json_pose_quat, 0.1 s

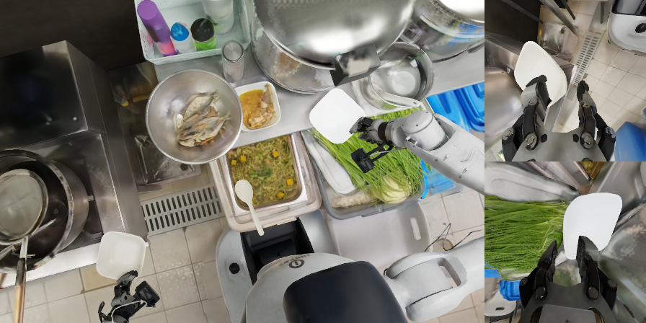R 376 -330 76, 24 35 -91, 81 44 38, 37. L 143 474 33, 50 -29 -82, -86 -26 -44, 51. Camera 344 61 1222, 5 -2 -100, -31 -95 0
{"right": {"position": [0.376, -0.330, 0.076], "rotation": [0.017, 0.484, 0.848, 0.217], "gripper": 0.037}, "left": {"position": [0.143, 0.474, 0.033], "rotation": [0.050, -0.734, 0.608, -0.300], "gripper": 0.051}}

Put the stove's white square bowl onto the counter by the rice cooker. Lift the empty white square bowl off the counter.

{"right": {"position": [0.379, -0.327, 0.055], "rotation": [0.014, 0.484, 0.848, 0.214], "gripper": 0.036}, "left": {"position": [0.152, 0.476, 0.013], "rotation": [0.050, -0.733, 0.609, -0.299], "gripper": 0.050}}
